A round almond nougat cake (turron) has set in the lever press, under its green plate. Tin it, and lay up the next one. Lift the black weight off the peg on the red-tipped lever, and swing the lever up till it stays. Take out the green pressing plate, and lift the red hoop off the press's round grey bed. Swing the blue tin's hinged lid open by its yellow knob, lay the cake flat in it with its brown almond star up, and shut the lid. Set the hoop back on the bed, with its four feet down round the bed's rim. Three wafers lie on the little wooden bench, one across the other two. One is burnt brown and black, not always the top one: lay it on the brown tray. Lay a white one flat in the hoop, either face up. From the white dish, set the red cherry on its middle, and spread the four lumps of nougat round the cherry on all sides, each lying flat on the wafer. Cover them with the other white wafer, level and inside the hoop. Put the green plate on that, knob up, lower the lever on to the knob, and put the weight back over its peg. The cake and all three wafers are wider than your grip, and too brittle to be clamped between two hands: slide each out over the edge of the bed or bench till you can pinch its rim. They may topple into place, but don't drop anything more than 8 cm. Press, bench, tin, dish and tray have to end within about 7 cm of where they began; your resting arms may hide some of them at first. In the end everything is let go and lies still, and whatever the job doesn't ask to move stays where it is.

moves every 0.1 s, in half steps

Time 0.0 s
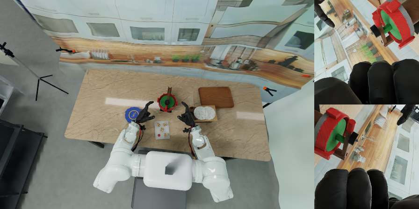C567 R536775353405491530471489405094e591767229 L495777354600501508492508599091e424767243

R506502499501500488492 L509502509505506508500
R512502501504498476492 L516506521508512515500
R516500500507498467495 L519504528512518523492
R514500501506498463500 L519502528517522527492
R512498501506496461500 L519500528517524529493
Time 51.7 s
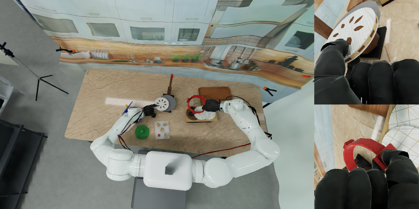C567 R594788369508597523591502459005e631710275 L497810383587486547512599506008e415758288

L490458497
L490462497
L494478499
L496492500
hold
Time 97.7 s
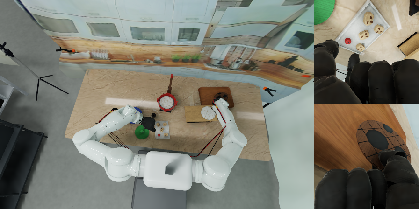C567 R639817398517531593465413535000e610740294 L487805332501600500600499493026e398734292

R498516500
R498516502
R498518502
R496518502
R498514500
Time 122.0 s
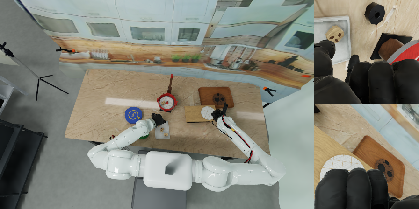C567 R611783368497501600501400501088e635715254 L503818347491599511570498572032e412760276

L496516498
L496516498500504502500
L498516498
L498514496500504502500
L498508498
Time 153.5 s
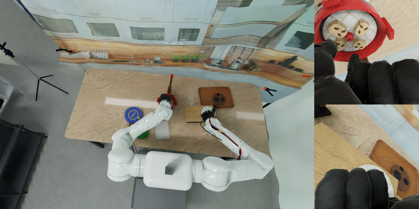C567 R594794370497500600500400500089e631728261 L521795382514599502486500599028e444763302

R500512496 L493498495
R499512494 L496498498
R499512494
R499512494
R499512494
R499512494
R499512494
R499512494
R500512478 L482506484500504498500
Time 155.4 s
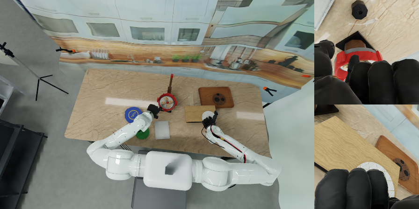C567 R595794357497499600500400499089e634720254 L498800359519598496517500599033e410756281

R501500466 L448516457498516500505
R502488460 L447516453498518498505
R501484466 L450516459500514500500
R510496455500502500477 L452518456500516500500
R518512438500504500477 L449518455498518500500
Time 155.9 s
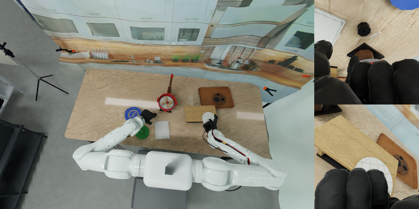C567 R596792347498499600501400499071e635713250 L487803348521597493533500595037e397744272

R520522434496504498493 L448520459498514502500
R521536444496502498482 L452520458500514500500
R523548450498502500481 L454524456498516498500
R527558451498504500494 L450528457498516500500
R519538468 L467520475498508502500
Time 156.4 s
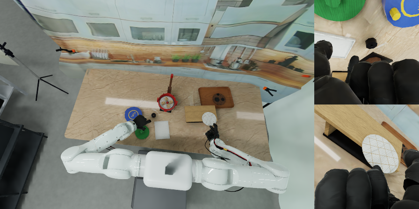C567 R601801335500500600501400500047e635710247 L477808338522597489545500589037e389730268

R513536485498502500489 L472524479498508502500
R514538495500502500489 L476526476500512500500
R515542492 L469532475498510500500
R511536493 L476526478498508500500
R508528495 L480520484498508500500
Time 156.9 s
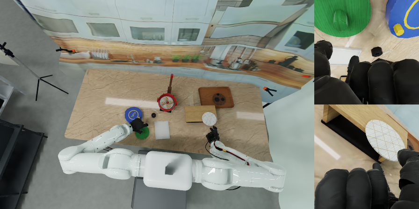C567 R605809333501500600500400500037e635714248 L471813333521597487553500585037e388727268

R504520502 L489518489
R503514508 L491520495
R501510510 L495518494500502500500
R501508512500502500500 L497516494
R501508512 L497516494
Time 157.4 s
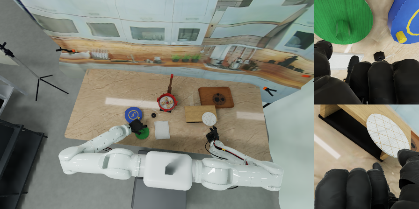C567 R605812335502501600500400501037e634717249 L470817332521597487555500584037e388727267

R501506512 L497516494500502500500
R501504508 L500512496
R500502504 L500506498
hold
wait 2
R498498516500500502492
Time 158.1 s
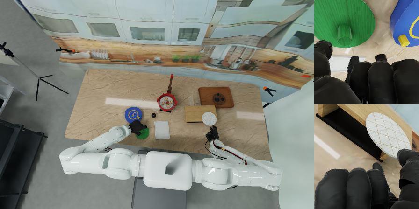C567 R606813336502501600501400501035e634719250 L469818331521597486555500583037e388728267

R497498530500500502492
R500496538502500500493
R501496536
R501498528
R500498518
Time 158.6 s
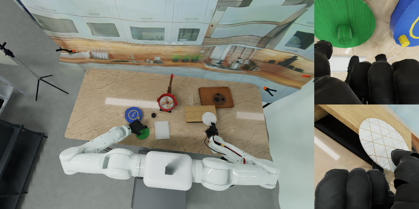C567 R606813344502500600501400500025e633722252 L469818331521597486555500583037e388728267

R499498508500500500476
R500498504500500500476
hold
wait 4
R500486498
R499470494
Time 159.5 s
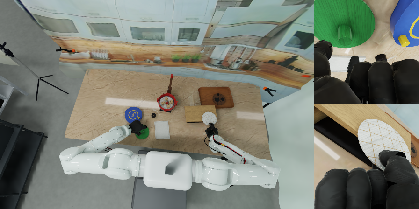C567 R605811344502501600501400501000e634721252 L469818332521597486555500583037e388728267

R501462492
R501464492
R502478496
R502492500
hold
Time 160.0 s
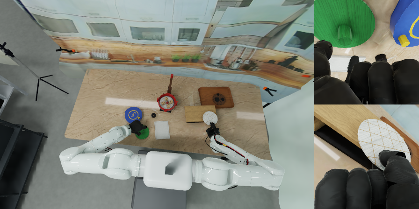C567 R605806343502500600501400500000e635716250 L469818332521597486555500583037e388728267

hold
R494478503498498504500
R487456507497496510500
R458436524495490515500
R435430534494484517500
R429440539493484515500
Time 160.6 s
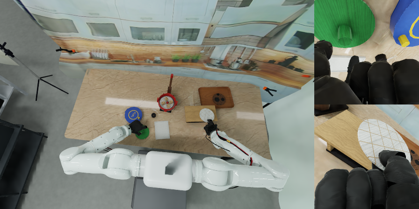C567 R597797346495506600511401507000e635711249 L469818332521597486555500583037e388728267

R437456536495486509500
R435464534497486508500
R458476522499492508500
R458480524499492506500
R446484527494488505500
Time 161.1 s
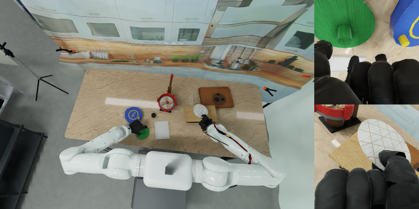C567 R585790352485511598517402513000e635714252 L469818332521597486555500583037e388728267

R433476535495486507500
R458482524498492504500
R456484524498490500500
R446488527494488499500
R431480537496486500500
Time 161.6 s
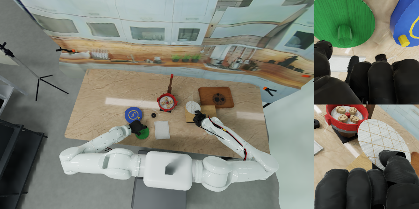C567 R572786359475516596516403520000e633723260 L469818332521597486555500583037e388728267

R456486524498490502500
R454488525498490498500e479540534
R445492529493490495500e471550549
R427490533494486497500
R454490523498490498500
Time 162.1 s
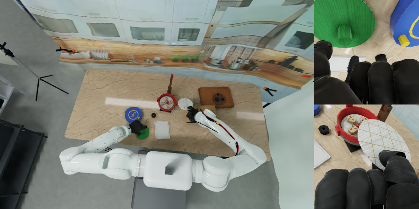C567 R557783366466521591511404527000e626734273 L469818332521597486555500583037e388728267

R454494525495492494500
R444500528491488489500
R425494535493484491500
R452496523497492494500
R452502523495492490500
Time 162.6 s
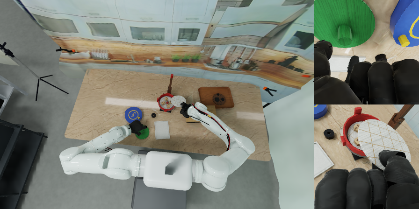C567 R545783372460530587501406533000e617738286 L469818332521597486555500583037e388728267

R444510528490488485500
R427506535490484485500e440486582
R454502523495492490500e467474555
R462510524497492488500
R458524526492490485500
